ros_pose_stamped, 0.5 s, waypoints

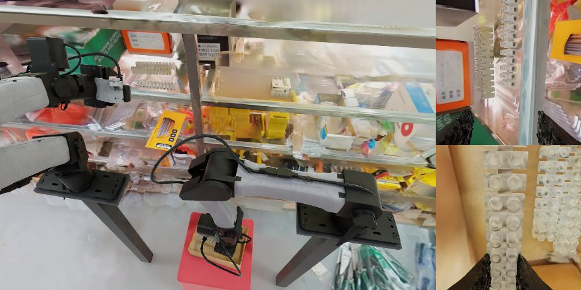R 19 -54 321, 1 4 -100, 98 -21 0, 21. L 260 297 811, 80 -28 -53, -56 -2 -83, 50. Camera -243 -64 1243, 61 10 -78, 16 -99 0
right_pose: {position: {x: 0.0193, y: -0.0538, z: 0.3207}, orientation: {x: -0.779, y: -0.627, z: -0.015, w: 0.011}}
right_gripper: {position: 0.0206}
left_pose: {position: {x: 0.2598, y: 0.2975, z: 0.8112}, orientation: {x: -0.576, y: 0.658, z: -0.421, w: 0.240}}
left_gripper: {position: 0.0502}

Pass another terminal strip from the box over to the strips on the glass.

right_pose: {position: {x: 0.0445, y: -0.0638, z: 0.4922}, orientation: {x: -0.813, y: -0.556, z: 0.063, w: 0.160}}
right_gripper: {position: 0.0070}
left_pose: {position: {x: 0.2545, y: 0.2876, z: 0.8073}, orientation: {x: -0.573, y: 0.669, z: -0.416, w: 0.225}}
